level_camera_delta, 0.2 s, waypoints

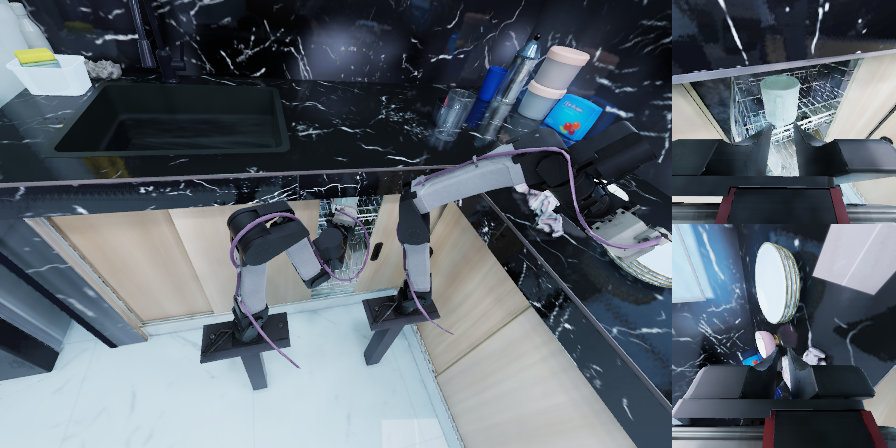R 569 336 392, 85 51 -11, -52 84 -16, 15. L 93 603 616, 17 -16 97, 99 1 -17, 33. Camera 416, 8 72 69, 99 -11 0

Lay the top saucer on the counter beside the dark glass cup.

R501486486518510501500 L500500500500500500501
